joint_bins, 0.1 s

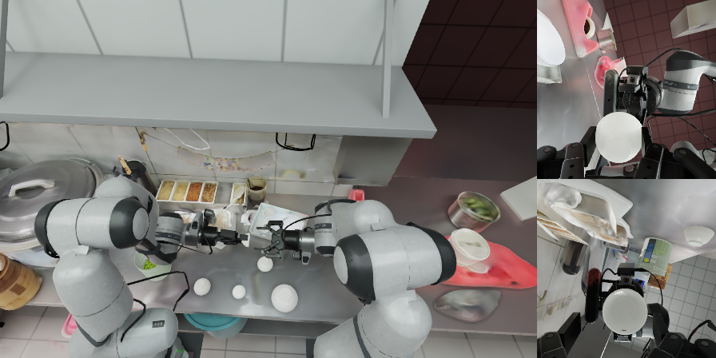R joints 14 3 -4 -155 100 105 4, 372 -3 204, 10 98 -19, -96 4 -28, 76. L joints 13 15 -12 -148 -85 94 86, 370 39 198, -3 -100 -3, -24 -3 97, 50. Camera -130 -54 1144, 65 1 -76, 4 -100 2

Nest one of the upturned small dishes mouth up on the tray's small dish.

128 128 128 128 128 128 128 220 128 128 128 128 128 128 128 30
